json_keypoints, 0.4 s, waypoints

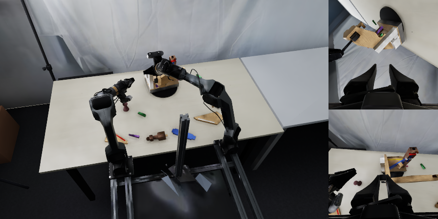R 401 33 291, 71 10 -70, 14 -99 0, 16. L 433 179 204, 69 -69 -21, 40 61 -68, 30. Camera -560 166 1146, 62 -12 -78, -18 -98 0
{"right": {"points": [315.8, 20.9, 374.3, 398.7, 50.4, 290.7, 403.7, 15.2, 290.8]}, "left": {"points": [350.1, 262.1, 229.3, 443.2, 194.6, 186.9, 423.1, 163.9, 220.8]}}

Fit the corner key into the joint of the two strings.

{"right": {"points": [315.8, 20.5, 366.2, 399.8, 42.2, 282.7, 402.6, 22.4, 282.7]}, "left": {"points": [351.4, 264.9, 229.6, 445.6, 198.2, 188.3, 425.9, 167.8, 223.4]}}
